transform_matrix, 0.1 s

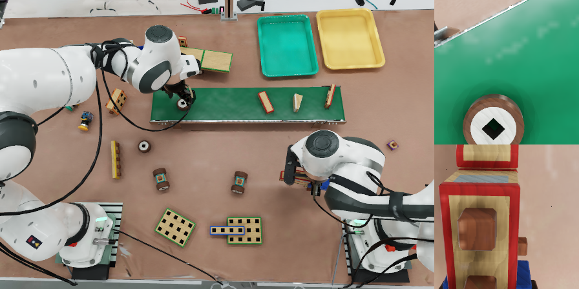R 140 -299 129, -6 -25 -97, 98 -20 -1, 53. L 453 188 136, -1 2 -100, -44 -90 -1, 74. Camera -22 4 1024, 31 4 -95, 1 -100 -4
right matrix: 0.195 0.979 -0.060 0.140 0.947 -0.204 -0.248 -0.299 -0.255 -0.009 -0.967 0.129; gripper: 0.053
left matrix: 0.896 -0.443 -0.011 0.453 -0.443 -0.896 0.018 0.188 -0.018 -0.012 -1.000 0.136; gripper: 0.074

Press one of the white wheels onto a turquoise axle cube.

right matrix: 0.195 0.979 -0.059 0.141 0.947 -0.204 -0.247 -0.299 -0.254 -0.008 -0.967 0.129; gripper: 0.012
left matrix: 0.894 -0.448 -0.007 0.459 -0.448 -0.894 0.015 0.185 -0.013 -0.010 -1.000 0.101
